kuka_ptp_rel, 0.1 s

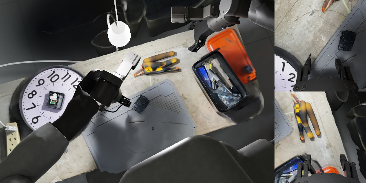R joints 70 65 -105 -85 44 25 33, 401 -318 118, 17 29 -94, 87 -49 0, 65. L joints -49 16 85 -82 -84 68 31, 341 -15 75, 6 -10 -99, -84 -54 0, 56. Camera 106 35 1243, 19 -10 -98, -46 -89 0

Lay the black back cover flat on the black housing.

R: GRIP(65.8)
L: PTP_REL {A1 -1.03, A2 -2.04, A3 2.50, A4 1.08, A5 -2.74, A6 -1.57, A7 1.33}
L: GRIP(56.9)
